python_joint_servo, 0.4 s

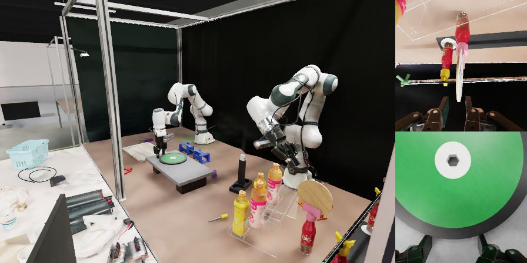R joints 13 37 17 -91 -13 126 -85, 613 -200 112, 0 -1 -100, 88 48 0, 66. L joints -15 -18 19 -134 60 111 69, 461 762 366, 4 76 -65, -100 3 -3, 27. Camera 1284 1222 755, -56 -78 -28, -82 58 0
right.servo_j([0.233, 0.644, 0.301, -1.595, -0.221, 2.207, -1.480])
right.gripper.move(0.066)
left.servo_j([-0.261, -0.306, 0.336, -2.334, 1.054, 1.936, 1.206])
left.gripper.move(0.027)

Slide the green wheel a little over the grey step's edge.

right.servo_j([0.280, 0.642, 0.309, -1.591, -0.218, 2.196, -1.427])
